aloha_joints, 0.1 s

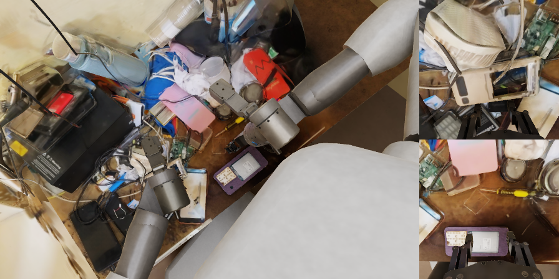R joints 51 66 -101 -129 120 2 -66, 251 -214 103, 25 -3 -97, -12 -99 0, 51. L joints -31 16 74 -90 -102 46 72, 314 -7 21, 20 -7 -98, -45 -89 -3, 41. Camera 133 38 940, 20 -23 -95, -76 -65 0
[-0.549, 0.284, 1.288, -1.573, -1.786, 0.805, 1.250, 0.56, 0.897, 1.155, -1.763, -2.259, 2.094, 0.037, -1.145, 0.70]

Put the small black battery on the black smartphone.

[-0.568, 0.275, 1.293, -1.551, -1.793, 0.812, 1.226, 0.56, 0.897, 1.155, -1.763, -2.259, 2.094, 0.037, -1.145, 0.69]
